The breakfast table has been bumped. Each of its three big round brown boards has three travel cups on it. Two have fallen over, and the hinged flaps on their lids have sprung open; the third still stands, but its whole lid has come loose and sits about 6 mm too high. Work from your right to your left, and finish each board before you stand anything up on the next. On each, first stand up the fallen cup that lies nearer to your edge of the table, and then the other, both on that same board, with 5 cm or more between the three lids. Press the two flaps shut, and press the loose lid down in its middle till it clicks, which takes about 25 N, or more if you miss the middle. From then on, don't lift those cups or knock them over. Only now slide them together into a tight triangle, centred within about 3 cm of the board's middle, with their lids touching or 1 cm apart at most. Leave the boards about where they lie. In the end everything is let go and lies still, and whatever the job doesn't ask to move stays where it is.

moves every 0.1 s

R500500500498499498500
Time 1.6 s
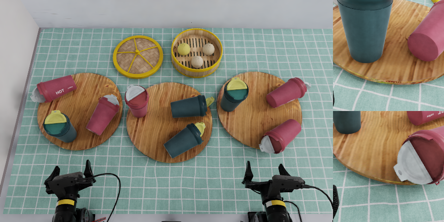C568 R581715294511540591599498489100 L418716295488539591598493516100

R500500499497498495500
R501500499493495490500
R501500498489493485500
R502498499488490482500
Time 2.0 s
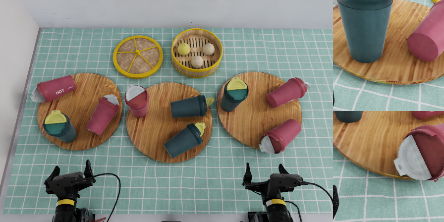C568 R581716293510547588599489494100 L418716295488539591598493516100

R502497499488489480500
R502497499487488480500
R503497499487488480500
R503497500487488480500
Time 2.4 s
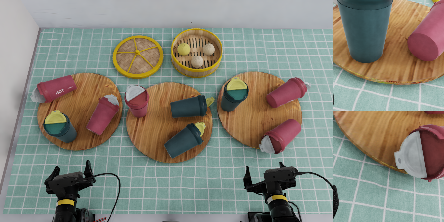C568 R581716292510557581595470510100 L418716295488539591598493516100

R503497501487487481500
R503497501487486481500
R503496502487486482500
R503497502487485483500
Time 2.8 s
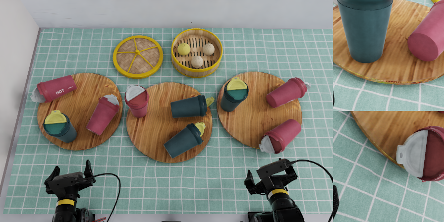C568 R581715292510567573585455529100 L418716295488539591598493516100

R503497503487485483500
R502497503487485485500
R502497503487485486500
R503497504487485486500
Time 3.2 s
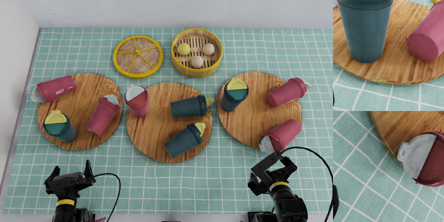C568 R582715293511575565569448550100 L418716295488539591598493516100

R502498505486484486500
R503498505486484486500
R503498506486484486500
R504498506486483486500
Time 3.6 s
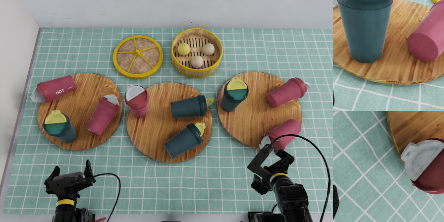C568 R582715294511582556555448566100 L418716295488539591598493516100

R505497507487483486500
R505498508487483486500
R505498508486482486500
R506499509486482487500
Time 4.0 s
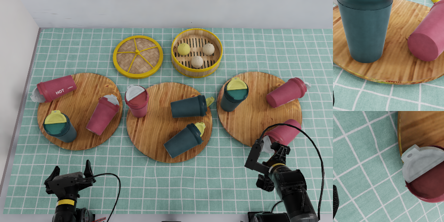C568 R583714296514589544532454583100 L418716295488539591598493516100

R507499510485482487500
R507499511485482488500
R508499511485482488500
R508499512485481488500
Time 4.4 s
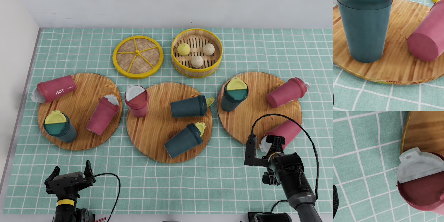C568 R585714300517593532510466594100 L418716295488539591598493516100

R508500512485481488500
R509500514485481488500
R509501514485482489500
R510500515485482489500
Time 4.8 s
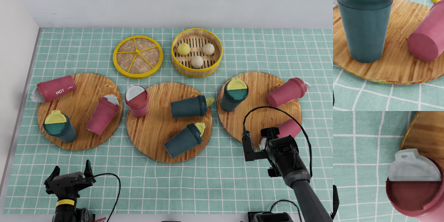C568 R587715304522595521488481598100 L418716295488539591598493516100

R511501516485481489500
R512501517484481489500
R513500518484481490500
R514500520484481490500
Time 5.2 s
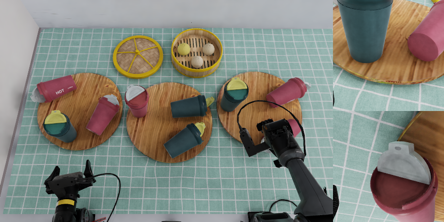C568 R590716310528596510467499594100 L418716295488539591598493516100

R515499521484481490500
R515499520485482490500
R514498517487485491500
R512498514489488492500
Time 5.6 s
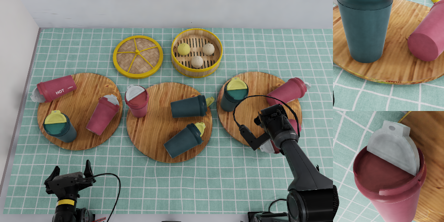C568 R593716317534594503451515586100 L418716295488539591598493516100

R510498510492491494500
R509498508493493495500
R508497507494494495500
R508497507494494495500
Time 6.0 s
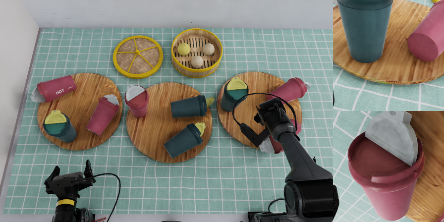C568 R595715320537593501446521581100 L418716295488539591598493516100

R508497507494494495500
R508497507494494496500
R507498505495495496500
R505499503496497497500
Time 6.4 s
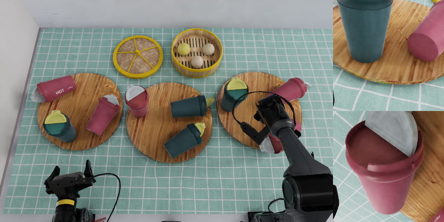C568 R596715322540592499442526577100 L418716295488539591598493516100

R505499501497498497500
R504499500497499498500
R504499500497499498500
R503499500498499498500
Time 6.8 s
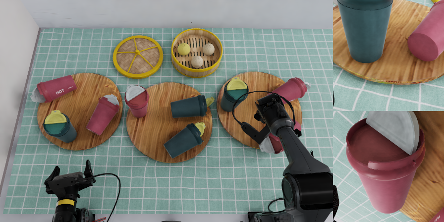C568 R597714322541591498441528576100 L418716295488539591598493516100

R503499500
R502500500
hold
hold
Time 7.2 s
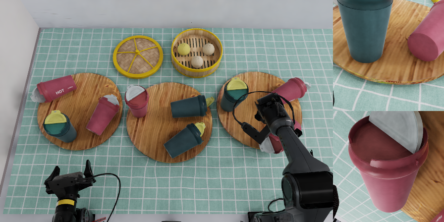C568 R597714322542591498441529576100 L418716295488539591598493516100

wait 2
R502503499499500500500
R504507499498500501500
R508517498495501502500
R512525498494501502500
R508521499496501502500
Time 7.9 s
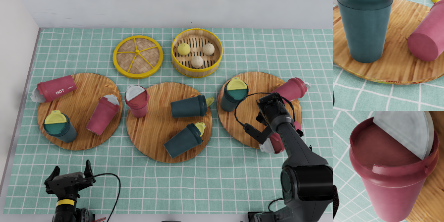C568 R600719322541591492442533574100 L418716295488539591598493516100

R506521498497501502500
R506521496497501502500
R507521495497501502500
R506519496498500502500
